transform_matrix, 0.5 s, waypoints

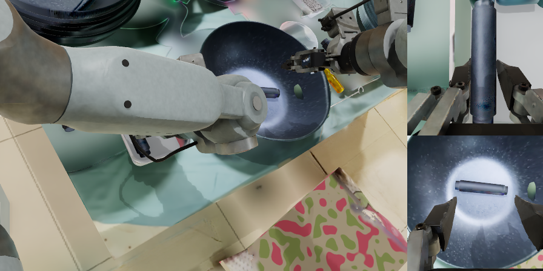R 561 -229 190, 50 4 -87, 9 -100 0, 59. L 500 76 33, 35 29 -89, 32 -93 -18, 26. Camera 152 197 701, 42 -33 -84, -15 -94 30
right matrix: 0.862 0.086 0.500 0.561 0.076 -0.996 0.039 -0.229 0.502 0.004 -0.865 0.190; gripper: 0.059
left matrix: 0.881 0.317 0.351 0.500 0.221 -0.932 0.287 0.076 0.418 -0.176 -0.891 0.033; gripper: 0.026

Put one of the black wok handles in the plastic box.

right matrix: 0.862 0.086 0.500 0.561 0.076 -0.996 0.040 -0.229 0.501 0.004 -0.865 0.190; gripper: 0.060
left matrix: 0.880 0.319 0.353 0.499 0.222 -0.932 0.288 0.078 0.421 -0.175 -0.890 0.023; gripper: 0.014
